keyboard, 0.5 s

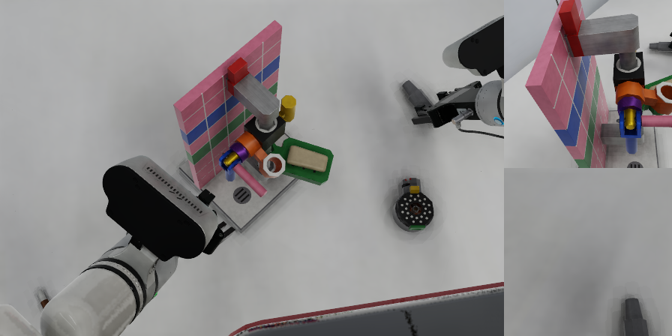R 268 794 402, -26 87 42, 85 -1 53, 34. L -55 659 212, 30 73 62, 79 18 -59, 0. Camera 831, 0 93 36, 100 0 0

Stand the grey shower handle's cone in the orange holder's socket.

R> a3 f8 w4
